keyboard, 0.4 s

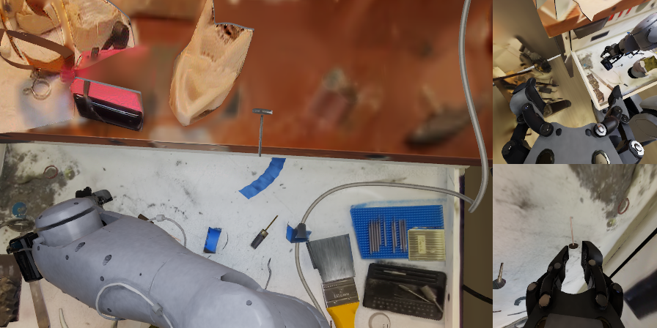R -331 977 132, -22 94 28, -34 -34 88, 23. L -623 641 4, 37 60 71, 89 0 -46, 121. Camera 998, -9 97 21, 100 9 0

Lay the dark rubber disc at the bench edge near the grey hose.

R> x23
